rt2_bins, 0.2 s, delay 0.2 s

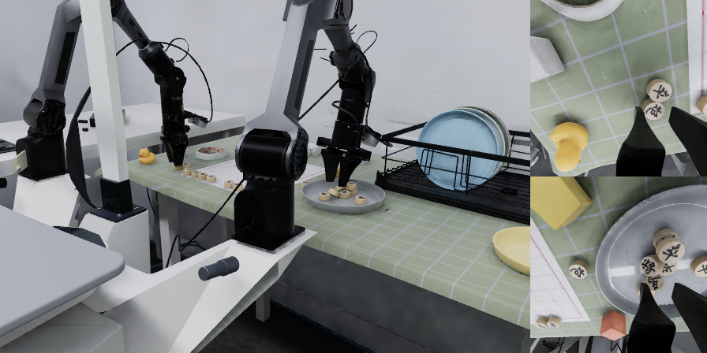R 347 -244 48, -19 10 -98, -32 -95 -4, 33. L 314 222 28, 0 0 -100, -42 -91 0, 33. Camera -567 -676 372, 79 54 -30, 57 -82 0

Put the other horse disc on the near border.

0 125 128 120 128 128 128 174 128 128 128 128 128 128 172
